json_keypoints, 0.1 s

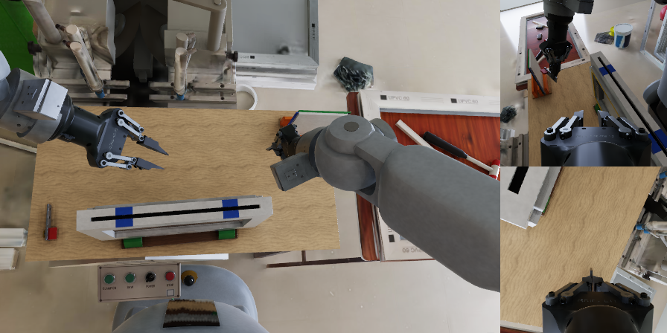R 397 -159 335, 35 16 -92, 81 45 38, 3. L 326 59 444, -10 -73 -68, -96 24 -12, 24. Camera 142 9 1068, 27 -15 -95, 0 -99 16
{"right": {"points": [354.5, -177.8, 445.6, 387.1, -164.2, 330.3, 406.0, -153.8, 339.3]}, "left": {"points": [337.0, 146.3, 526.0, 304.6, 64.3, 441.8, 346.6, 54.0, 446.9]}}

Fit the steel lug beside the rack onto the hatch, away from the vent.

{"right": {"points": [343.1, -162.4, 461.0, 385.4, -141.1, 350.3, 399.4, -130.2, 359.6]}, "left": {"points": [331.6, 142.9, 536.5, 307.1, 64.5, 446.3, 347.5, 51.1, 457.8]}}
